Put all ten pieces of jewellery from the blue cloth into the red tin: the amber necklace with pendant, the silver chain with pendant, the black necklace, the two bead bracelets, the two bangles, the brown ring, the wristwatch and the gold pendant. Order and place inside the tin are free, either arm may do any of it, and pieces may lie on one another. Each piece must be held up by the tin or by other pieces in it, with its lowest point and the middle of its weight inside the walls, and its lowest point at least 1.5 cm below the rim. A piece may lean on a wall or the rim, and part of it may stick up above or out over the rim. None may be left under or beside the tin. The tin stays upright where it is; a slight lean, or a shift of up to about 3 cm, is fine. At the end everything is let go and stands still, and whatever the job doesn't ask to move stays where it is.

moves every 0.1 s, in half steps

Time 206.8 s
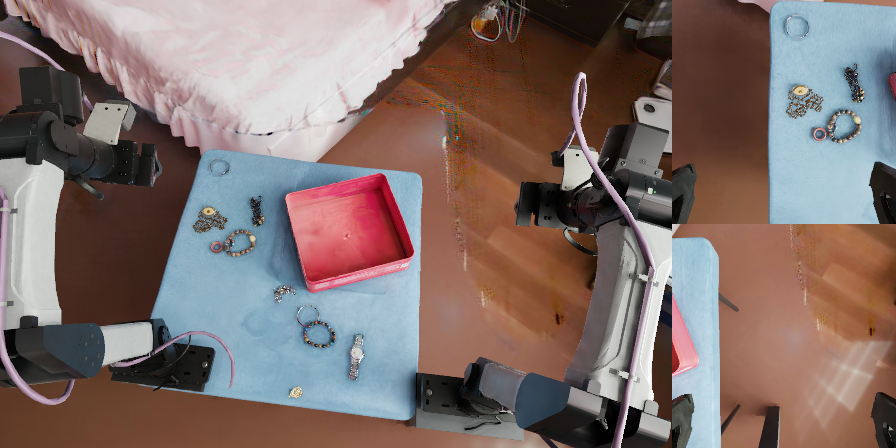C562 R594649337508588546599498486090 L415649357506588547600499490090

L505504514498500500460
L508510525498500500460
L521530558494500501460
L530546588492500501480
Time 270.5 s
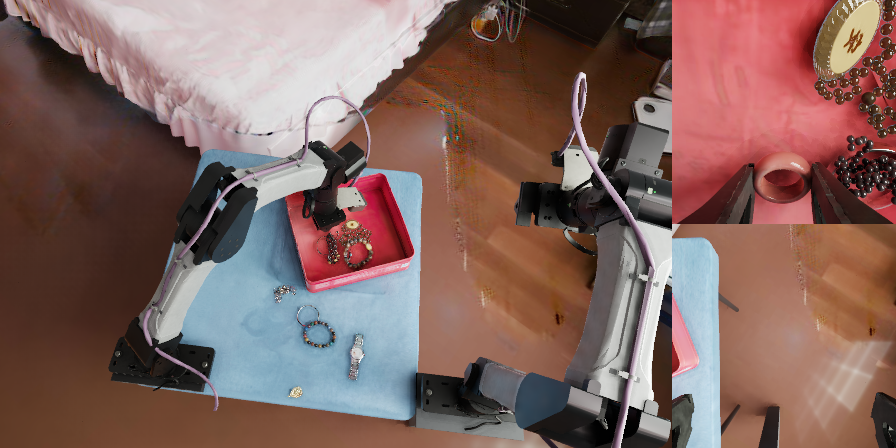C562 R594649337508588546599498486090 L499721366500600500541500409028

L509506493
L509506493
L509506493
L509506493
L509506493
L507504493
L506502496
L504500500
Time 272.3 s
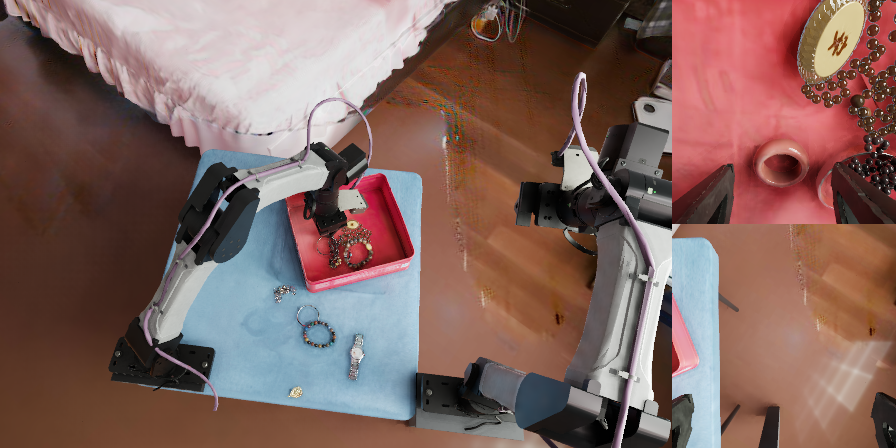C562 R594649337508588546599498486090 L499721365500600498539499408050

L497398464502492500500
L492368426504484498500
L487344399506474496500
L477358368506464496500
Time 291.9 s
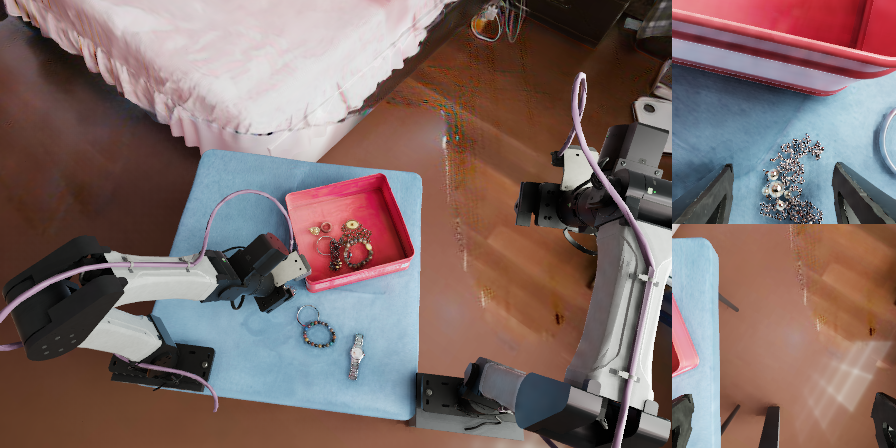C562 R594649337508588546599498486090 L478721327539590522547501412051

L491518491
L489520491
L487520489494502504500
L487520489494502504500
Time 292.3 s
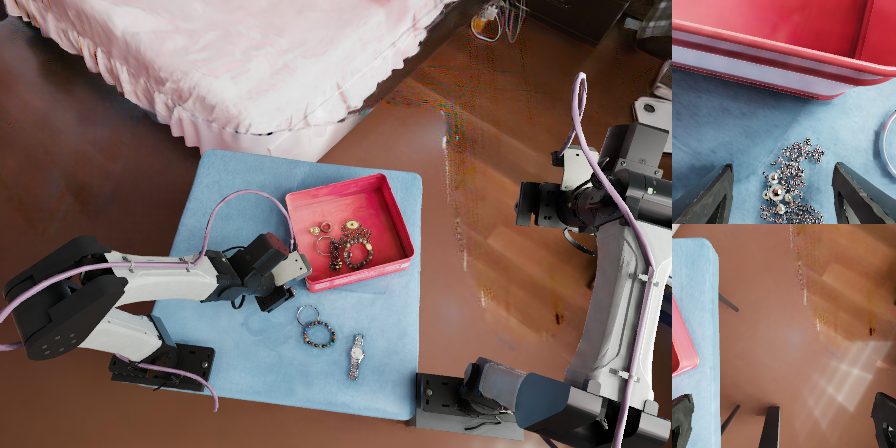C562 R594649337508588546599498486090 L478721327539589523547501412051

L487520489494502504500
L487520489494502504500
L487520489494502504500
L487520489494502504500
L487520489494502504500
L489518491496502504500
L493510493
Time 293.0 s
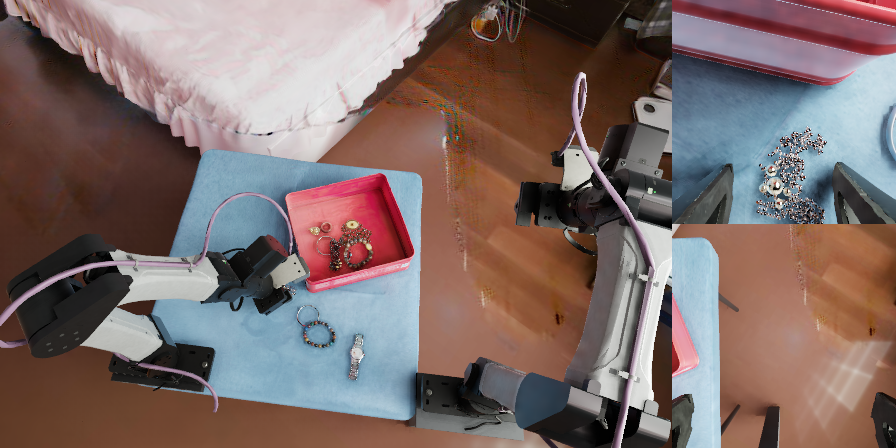C562 R594649337508588546599498486090 L476723326537590521547501412051

L498502498
L500502498
hold
L500502498498502500495
L500502498498502500495
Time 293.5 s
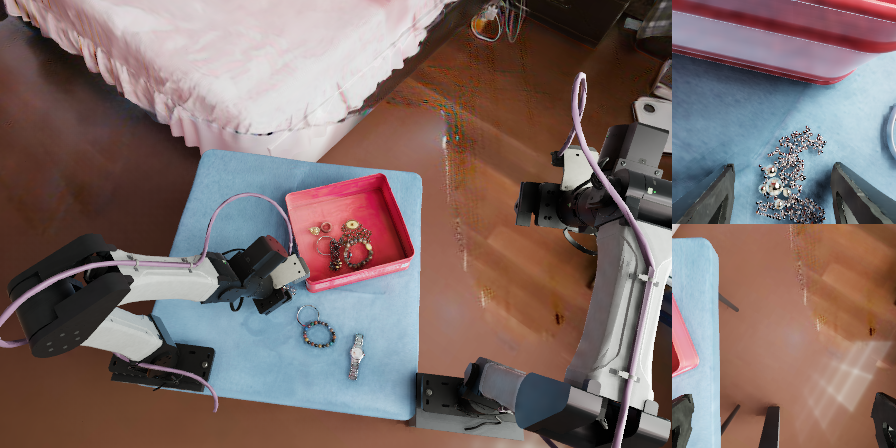C562 R594649337508588546599498486090 L477723326537590521547501412049

L500502498498500500494
L498502498498500500494
L498502498498500500494
L498502498498500500494
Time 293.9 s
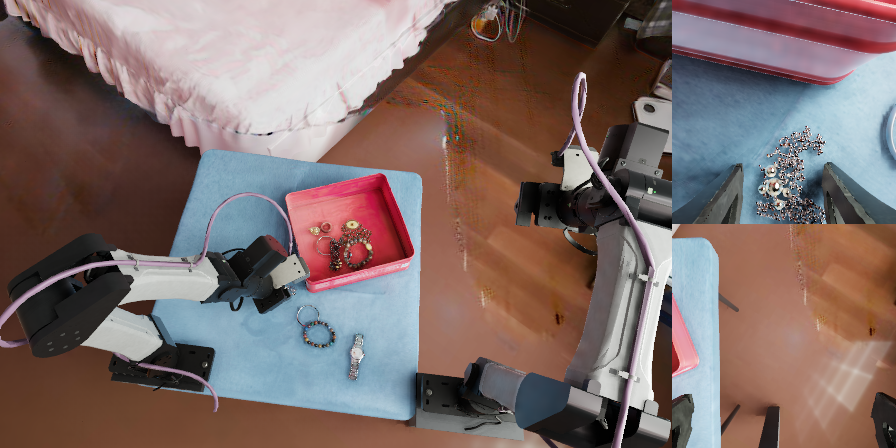C562 R594649337508588546599498486090 L477723326538590521547501412039

L498502498498500500494
L498502496498500500494
L498502496500500500494
L498502496500500500494
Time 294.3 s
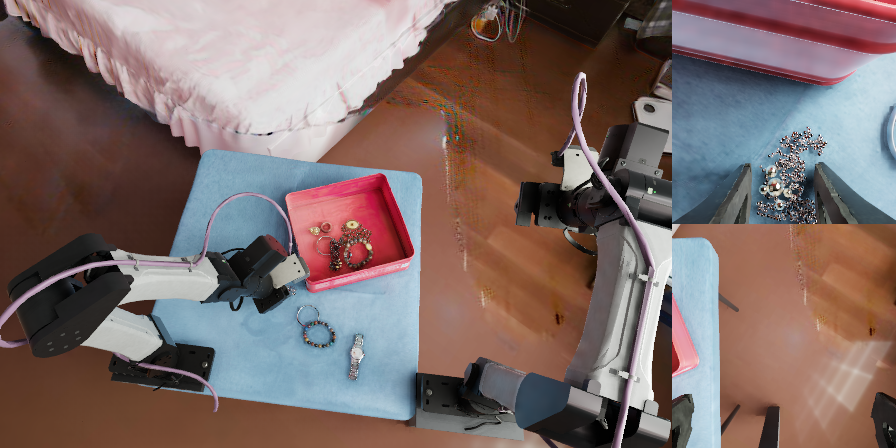C562 R594649337508588546599498486090 L477723326538590521547501412031

L498502496498500500494
L498502496498500502494
L498502496498500502494
L498502496498500502494
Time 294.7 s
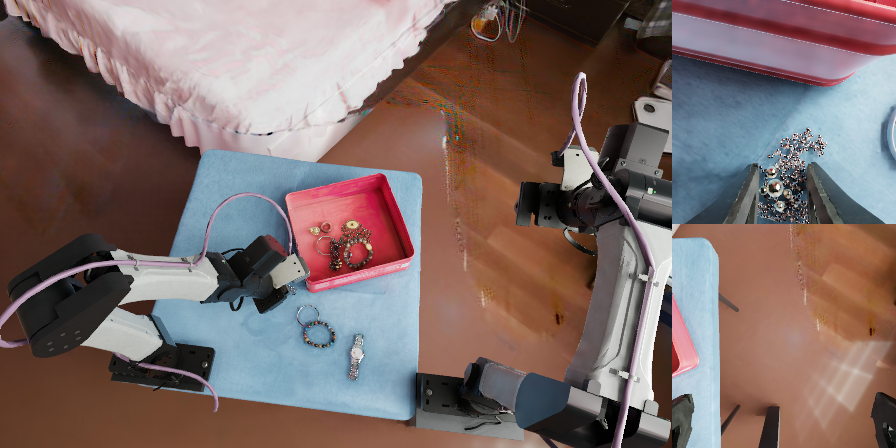C562 R594649337508588546599498486090 L477723326538590521547501412024

L498502496498500502494
L498502496498500502495
L498502496498500502507
L498486496
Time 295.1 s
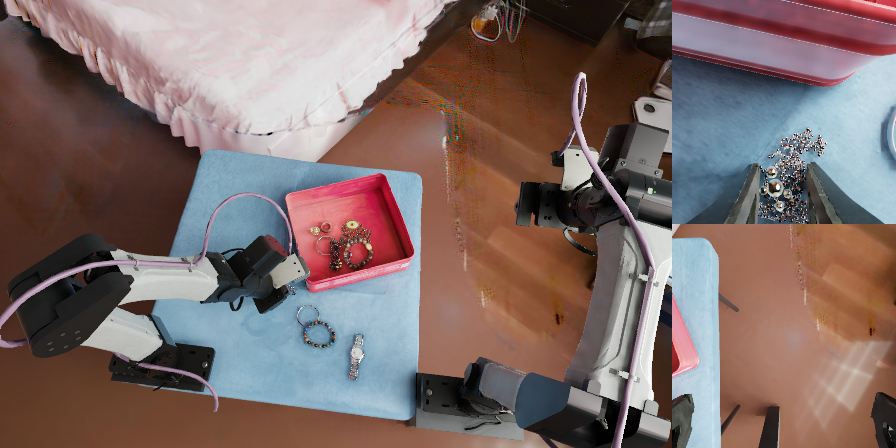C562 R594649337508588546599498486090 L477723326538590521547501412024

L496472496
L494432497
L498390500502496498500
L509358509504490496500
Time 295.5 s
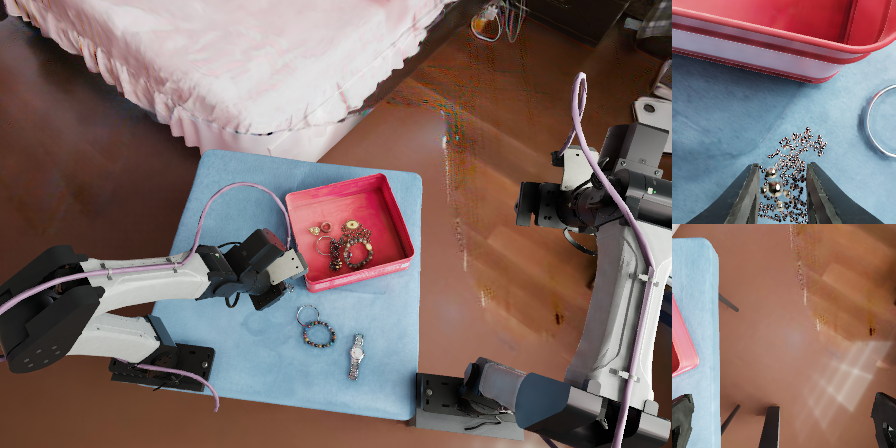C562 R594649337508588546599498486090 L477713326538590521547501412024

L507352509502486498500
L510390527497480506500
L516424543495480510500
L539464579495474510500
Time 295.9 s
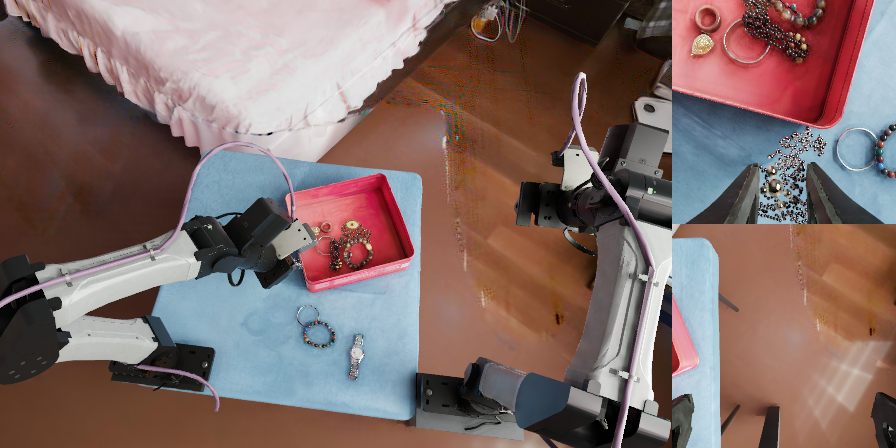C562 R594649337508588546599498486090 L483695332539589523553500415024

L557488610497472508500
L572506636500466504500
L581512648504466500500
L582528644508466495500
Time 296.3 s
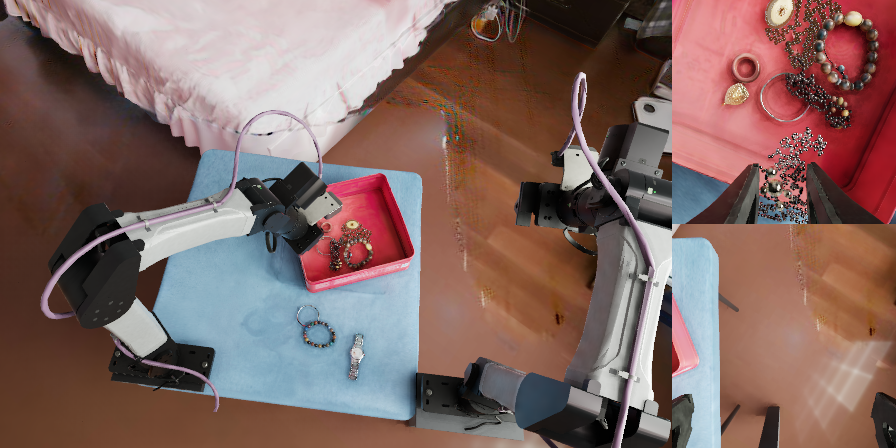C562 R594649337508588546599498486090 L494699351530592524564499423024

L582542642512468495500
L568556621512472495500
L559564605512474495500
L541556579511478493500
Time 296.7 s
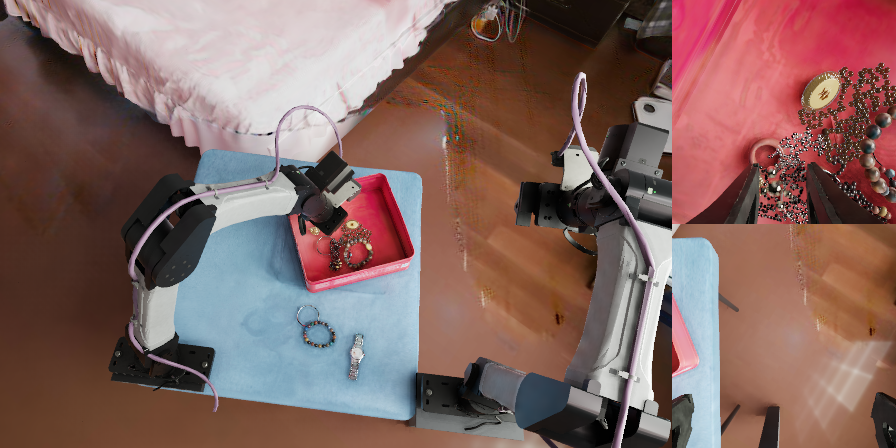C562 R594649337508588546599498486090 L503711365526593527571500430024

L532548566511482493500
L524532550511486491500
L522520546513488491500
L517510539513490493500
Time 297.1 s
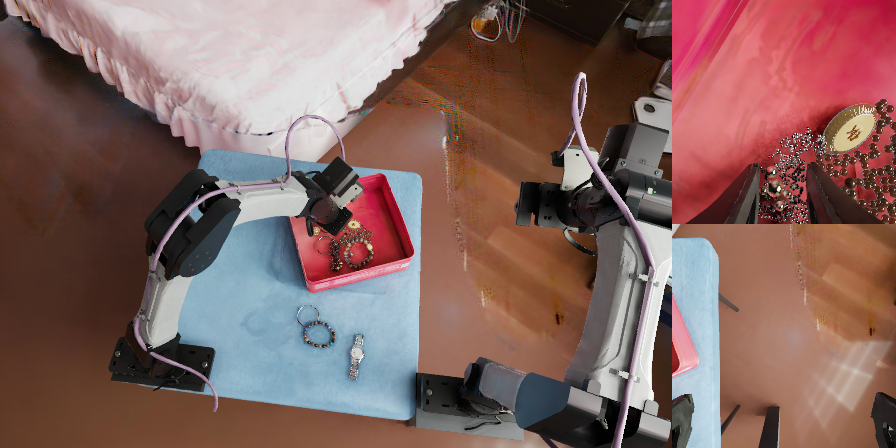C562 R594649337508588546599498486090 L507720370526592529575500434024

L513510531512492495500
L508508525510492497500
L506508522508494497500
L502510518506494499500
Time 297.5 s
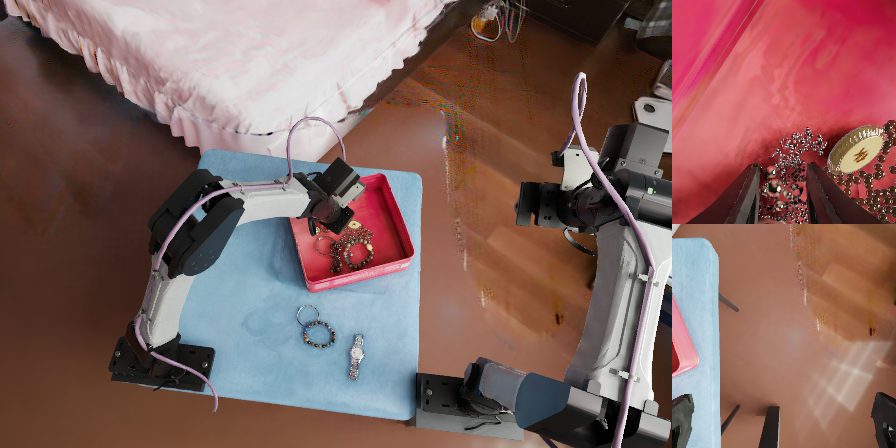C562 R594649337508588546599498486090 L508721372527591531576500435024

L499512516504494500500
L499508516504494500500
L501504516506494499500
L501500516506494499500
